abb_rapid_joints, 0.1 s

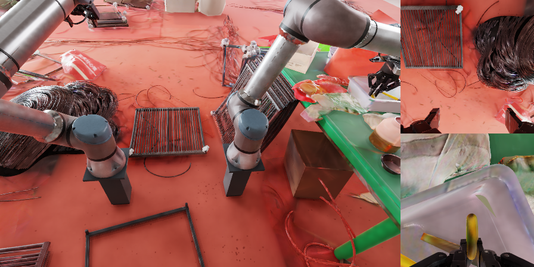R joints 2 -70 80 -100 -90 -57, 156 -927 534, 0 0 -100, 50 86 0, 15. L joints 71 -126 111 -103 -81 -15, 376 355 734, 50 -1 -87, 1 100 0, 87. Camera -571 2 1057, 69 -11 -71, -11 -99 6
T_ROB_R: MoveAbsJ [2.2,-70.0,80.3,-100.2,-90.4,-57.0], vmax, fine, tool0;
T_ROB_R: g_MoveTo 14.8;
T_ROB_L: MoveAbsJ [71.4,-126.1,110.9,-102.8,-81.3,-15.1], vmax, fine, tool0;
T_ROB_L: g_MoveTo 87.3;

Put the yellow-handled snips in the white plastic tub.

T_ROB_R: MoveAbsJ [2.0,-68.1,81.4,-103.0,-90.4,-58.3], vmax, fine, tool0;
T_ROB_R: g_MoveTo 0.3;
